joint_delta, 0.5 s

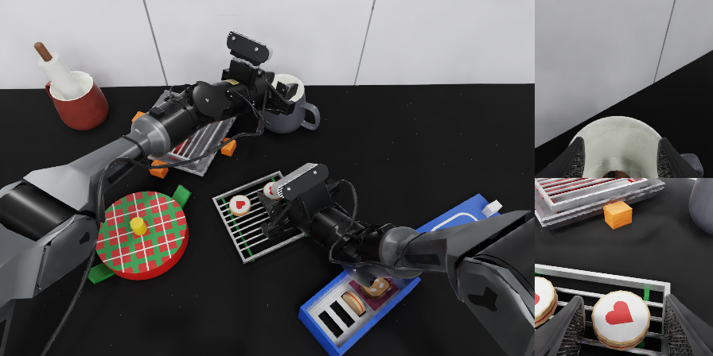R joints 29 114 -43 -9 -41 4, 392 -49 30, 73 55 -41, 61 -80 1, 49. L joints -31 137 -116 -47 12 48, 572 -56 107, 69 -59 -42, -62 -78 6, 47. Camera 16 -37 628, 56 0 -83, 1 -100 0

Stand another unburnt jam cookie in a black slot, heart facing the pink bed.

R500499498497507506484 L500500500500500500501
